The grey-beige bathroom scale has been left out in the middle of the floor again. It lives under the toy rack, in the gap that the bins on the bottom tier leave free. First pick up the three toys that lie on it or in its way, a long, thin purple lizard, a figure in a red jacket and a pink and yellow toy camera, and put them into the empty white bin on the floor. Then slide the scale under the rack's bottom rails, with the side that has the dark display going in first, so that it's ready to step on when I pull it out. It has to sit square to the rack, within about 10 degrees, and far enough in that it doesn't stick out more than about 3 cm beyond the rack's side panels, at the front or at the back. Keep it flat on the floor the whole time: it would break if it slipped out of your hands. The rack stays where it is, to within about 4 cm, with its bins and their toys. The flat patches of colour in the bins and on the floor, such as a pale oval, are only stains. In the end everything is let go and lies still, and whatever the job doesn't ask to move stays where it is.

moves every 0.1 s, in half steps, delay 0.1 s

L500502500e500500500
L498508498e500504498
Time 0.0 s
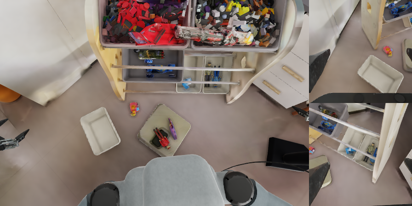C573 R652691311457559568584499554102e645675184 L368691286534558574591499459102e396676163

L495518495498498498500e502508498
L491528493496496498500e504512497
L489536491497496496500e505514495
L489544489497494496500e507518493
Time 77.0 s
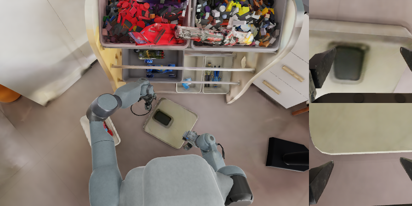C573 R559849284480597512553500585093e590751189 L500836344520598491542500591088e443700299

R531548528
R531548528
R531548528
R509530521
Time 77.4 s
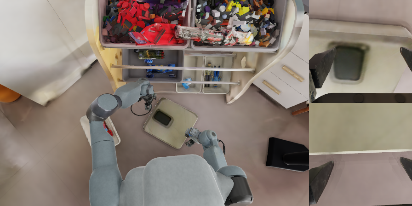C573 R564858291480597513553500585093e590755196 L500836344520598491542500591088e443700299

R490512513
R479498507
R478492501
R480488499
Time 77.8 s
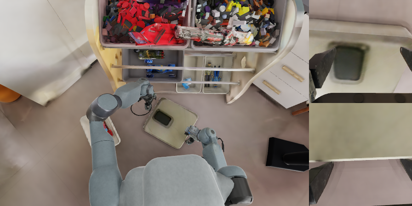C573 R564860293481597512553500585093e589756200 L500836344520598491542500591088e443700299

R480486499
R476486497500502502500
R472486496
R466486496501502504500e495498491
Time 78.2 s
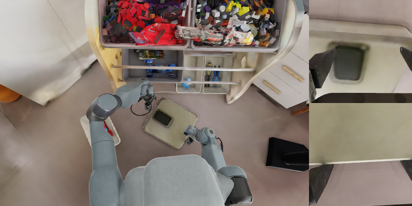C573 R563858293483598512554499584093e588756199 L500836344520598491542500591088e443700299

R460484497501504504500
R456482496
R454482498501504504500
R452482498501504504500
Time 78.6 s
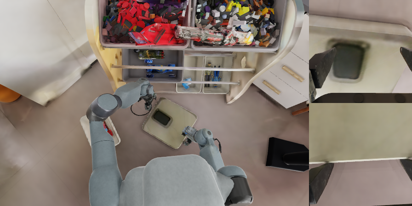C573 R559856291484598512557499582092e587756197 L500836344520598491542500591088e443700299

R448482497501504506500
R448482499501506504500
R446482499503504504500
R452484500503502506500
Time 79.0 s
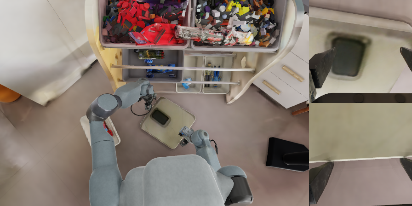C573 R553854290485598513561499579093e584755195 L500836344520598491542500591088e443700299

R479476493
R498466486
R505476493
R506494497e495498493
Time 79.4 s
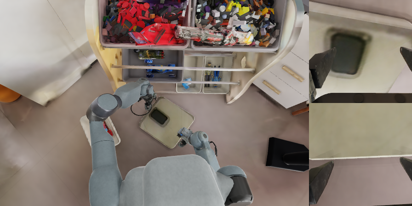C573 R551850288482597514561500579093e583754192 L500836344520598491542500591088e443700299

Re490500499
hold
hold
hold
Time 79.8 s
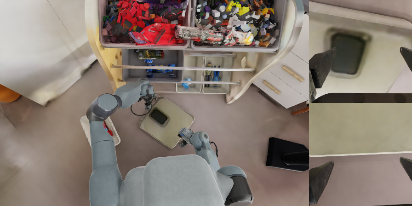C573 R551849288482597514561500579093e582754190 L500836344520598491542500591088e443700299

R500498500505500509500
R500496498512500516500
R511498495518502520500
R509498493519502525500
R515504492510502513500e531482480
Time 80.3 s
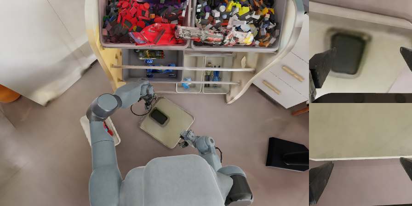C573 R550848288468592524561500580093e582751185 L500836344520598491542500591088e443700299

R511508489e531492496
R505504495
R499504496
R500504498
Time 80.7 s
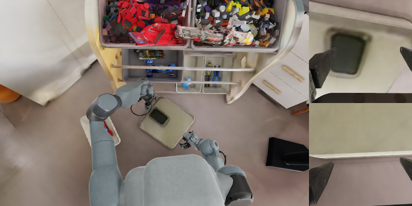C573 R552848288465590527561500579093e585749182 L500836344520598491542500591088e443700299

R500504498
hold
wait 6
R495496505e506500503
R483486522506498503500e517502510
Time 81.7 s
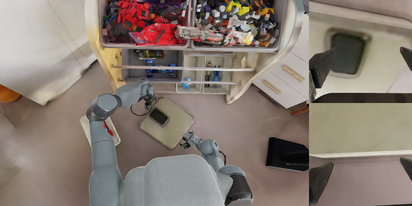C573 R552849287466590527561500579093e586749183 L500836344520598491542500591088e443700299

R464470546513494506500e530504520
R446456562517490508500e544506532
R431444568521488513500e559504544
R423438565521488513500e570500551
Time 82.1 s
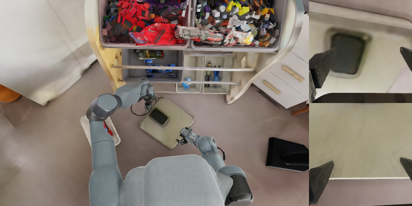C573 R543842297460585533558496581093e594750188 L500836344520598491542500591088e443700299

R421438550519488512500e577494558
R419440536516488514500e582488565
R429450515510488513500e586480570
R444462495505490511500e585470572
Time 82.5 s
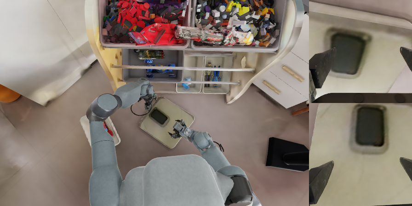C573 R528831307449576540553491584093e610748200 L500836344520598491542500591088e443700299

R466476479499492506500e585462574
R489494464494496501500e582452571
R514508455490500497500e576446568
R535520446487502492500e569440561
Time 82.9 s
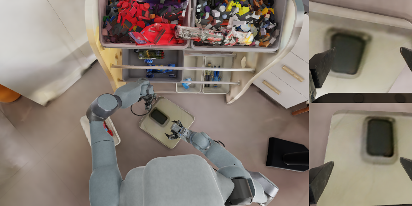C573 R524827302446575537552495585093e627739215 L500836344520598491542500591088e443700299

R556528443485504488500e561438556
R570532443484506484500e554436547
R580530446484508484500e545440540
R579524452486508484500e536444531
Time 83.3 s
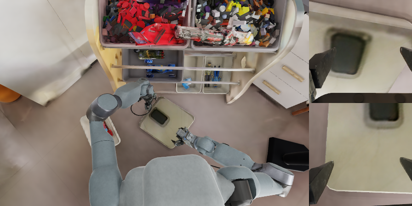C573 R538834291455584531557500582093e639727226 L500836344520598491542500591088e443700299

R572520459490508485500e527454524
R552514469491506489500e518466516
R529506480495502495500e511480509
R507500495e504492502
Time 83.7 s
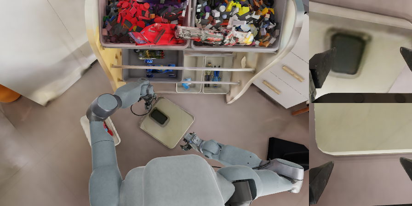C573 R552838284466590526561500579093e645718231 L500836344520598491542500591088e443700299

R496496499
R494496499
R494496499
R494498499
R494498499
R496498499
R496498499
hold
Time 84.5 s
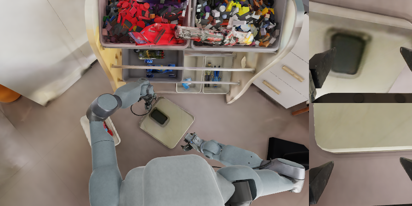C573 R553838283466590526561500579093e645718231 L500836344520598491542500591088e443700299

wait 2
R498522500497502496500 L496492498500494500500
R498544500493502491500 L495484493500490500500
R501556504492500487500 L495476491500486498500
R505560505490500487500 L495474489500482498500
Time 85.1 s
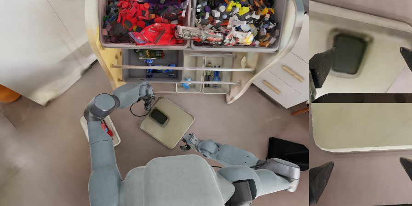C573 R551844283469592523561500579093e642722232 L499834343520598492536500593088e440698299

R503558504492500487500e469538534 L492478487500480500500
R505560505492502487500e471534541 L494480485500480498500
R505558505492500487500 L496484483500480498500
R507558505492500487500 L492486483500480500500
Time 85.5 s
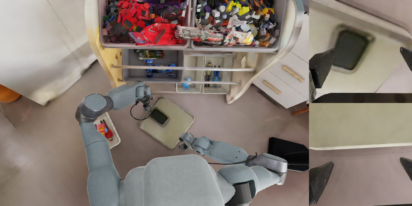C573 R551855283477596517562501579093e636730238 L496830341521598496522499598088e433695297

R499536510495500491500 L496490483498482498500
R490512517e485508536 L494492485498480498500
R488498515e495496540 L490496487500478500500
R491492511 L492500481500480498500
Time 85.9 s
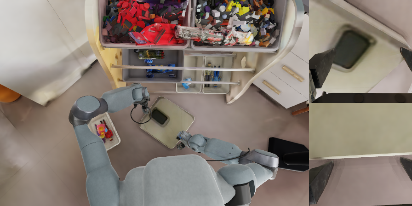C573 R549861284481597513562501578093e631735242 L493829339521598499508500600088e427694295

R490490503 L492500481500480498500
R484488502 L492500483500480500500
R484488502500502500500e496494530 L494498483500480498500
R480486501e497490536 L492500483498480498500
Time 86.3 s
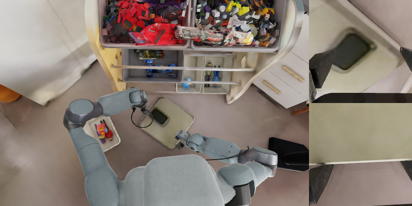C573 R548859285483598513562500578093e631734245 L490829336521598503491499600088e420696291

R471484502502502502500 L490502483498480500500
R466484502502506502500 L494500485500480498500
R458482501501506504500e487504523 L492498483500480498500e483490492
R449480501501506506500e488502531 L490500481500478500500e488486496
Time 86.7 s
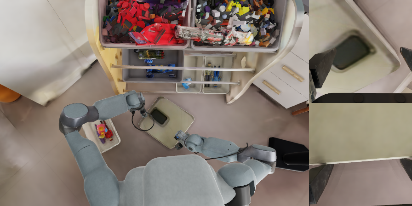C573 R547858284486598514565499576092e630734248 L488829334521598506477499597088e415697287

R451480506503506504500 L486498484500480500500
R451480506503508504500 L486500482498480500500
R447480505503508504500e479510523 L488502484500480500500
R443480505501508504500e476510533 L494500483500480498500e492490497
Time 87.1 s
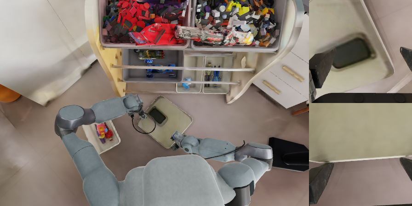C573 R540856282486598514569499572092e627736251 L484829331520598510460499592088e412696285

R443480507503508504500 L490500481500480498500e494482501
R444480509503510504500 L486498486500482502500
R447480507501510504500e472512527 L488500482498480500500
R446480509503510504500e471508539 L490500485500480500500
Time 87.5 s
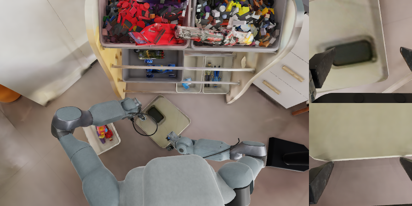C573 R532854281487598515574500567092e623739254 L482829328518598513446499584088e409695283

R476482497504504502500 L488500482500480500500e496486501
R507484479 L492500483500480498500e501478506
R527512491 L485500488502480500500
R535542507e504482529 L486500484500480500500
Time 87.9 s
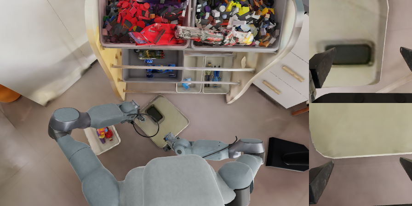C573 R528851280485597517577500564092e621738257 L479829326517597515435499576088e407694282

R535552525e495484538 L490500483498480500500e494494497
R538552531 L494500485500480498500e498490502
R517532526 L488500486500480500500
R499512526 L484502482500480500500
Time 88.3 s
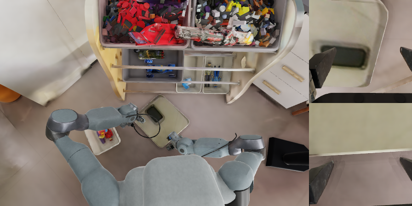C573 R534860282485597517576501565092e621736262 L476829323514597518423499563088e405693280

R486496518e486496526 L490500487500480500500
R488492513e488492529 L492500483498478500500e493500493
R489490511 L492498487500478498500e493500493
R482488512 L486500484500480500500
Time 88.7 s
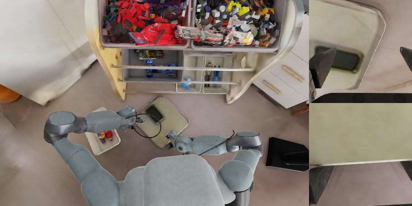C573 R533860284486598516577500564092e619736266 L473829320511597520413499550088e403694278

R476486511 L486502482500480500500
R470484510504504502500e485496522 L492500485500480500500
R464482511503506504500e483498524 L490500485500478500500
R460480513503504504500 L490500487500478498500
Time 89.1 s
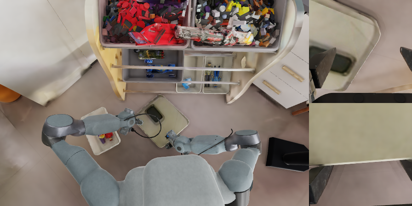C573 R531859284488598516578499563092e617736267 L470829317507597521407499536088e401695275

R460482513503506504500 L488500484500480498500
R454482514503508504500 L488500486500480500500
R450482514501508504500 L490500485500478500500
R452482514501508504500e470510516 L490500485500478500500
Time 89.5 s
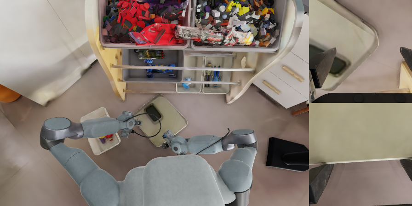C573 R526858284488598517580499559092e614738269 L466829314503597523402499521088e399697272

R452484516504510502500e467510518 L490500483500480498500
R451484518504510502500 L490498485500480498500
R449484520504510502500 L488500484500478500500
R449486522504512502500 L490500487500478500500
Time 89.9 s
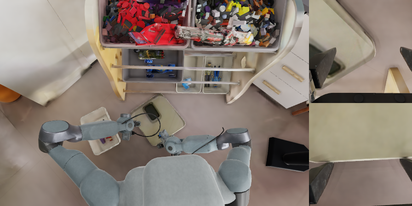C573 R518856284489598517584500554092e608741270 L463829312500597523400499505088e397698269

R447486521504512502500 L490500485498480500500
R451484524504512502500 L488500486500480500500
R451484524504512502500 L488500486500478498500
R451484524504512502500 L488500482498478498500
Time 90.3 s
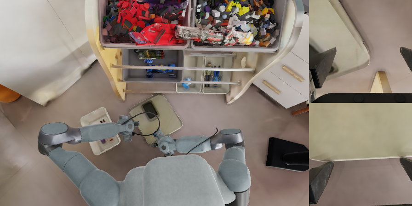C573 R510854285491598518588499547092e601744270 L461829309497597523401499490088e396700267

R452486526504512502500 L488500486500478500500
R452486526504512502500 L490500487500480500500
R474478513504506502500 L490500485500482500500
R500500500500500500500 L500500500500500500500
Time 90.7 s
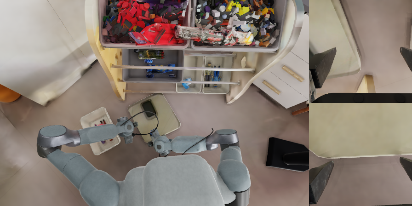C573 R504852286491598519591500542092e596747270 L458829306493597522403499474088e395701265

R500500500500500500500 L500500500500500500500
R519504507 L496498503
R499498506
hold
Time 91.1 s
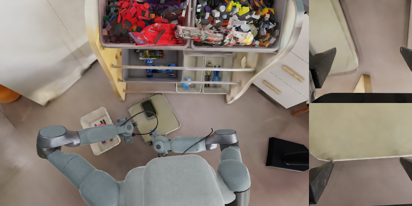C573 R504852286492598520591499541092e596747270 L457829306493597522404499473088e395701265

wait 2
R524482503 L524504487500498500500
R546462506 L547508476500496500500
R535470507 L543506477
R528466504 L532504484500498498500
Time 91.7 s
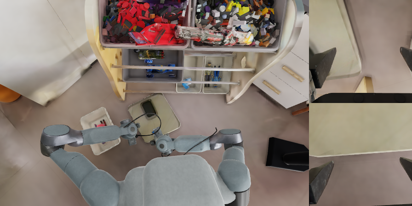C573 R509848287493598520591498541092e602744270 L462830303492597522404499471088e397704266

R542456501 L534504484500496500500
R556452507 L547506478498498500500
R548450504 L545506478500496500500
R550450504 L545508478
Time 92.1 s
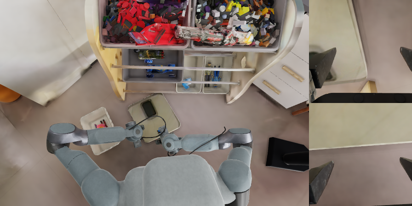C573 R518840288493598520591499541092e611739270 L469831300491597522405499468088e401708269

R548450506 L545508478500498498500
R550452506 L551510478500496498500
R552452505 L558512473
R532470502 L537510483
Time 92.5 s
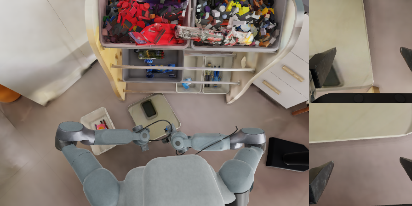C573 R529831289493598520591499541092e622731269 L479833295491597522406499465088e407714272

R528474502 L534512484500496500500
R542470503 L547516480502494500500
R559468508 L564520472500496500500
R558470505e548440490 L556522471500494500500
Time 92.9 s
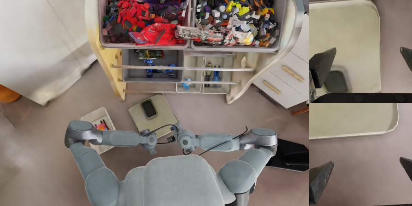C573 R538825290492598520591499541092e630723266 L489835290491597521407500462088e415720275

R560476506e546440488 L558522475
R562480506 L556526473500496500500
R536490501 L532516486e528534489
R532494500 L526514489500498500500e522532485
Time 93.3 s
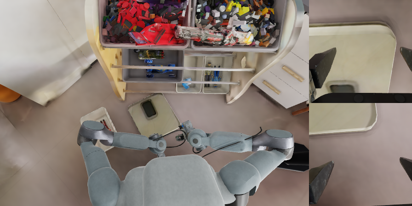C573 R549821292492598520591499541092e639713263 L499839285491597521409500459088e425728276

R534494500 L532516486500496500500
R544496504 L539516483
R522496499 L521510493
R520498499e510476501 L504504501e502518484
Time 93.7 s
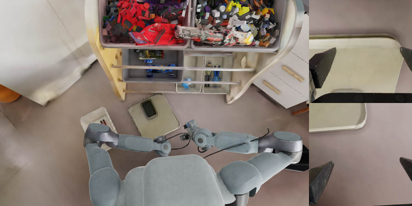C573 R556820292492598520591499541092e643707260 L506842281490597520409500458088e430733274

R520498499e510474501 L499502504e496516481
R524498501
R518498500
R512498500 L498500504
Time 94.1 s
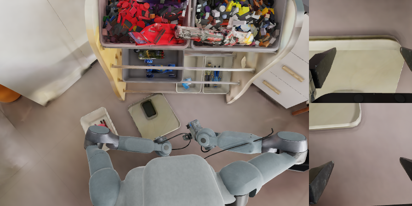C573 R560820293492598520591499541092e645703259 L506842281490597521410500457088e430736272

R512498500
R512500498 Le496512483
R512500498 Le496514481
R512500498
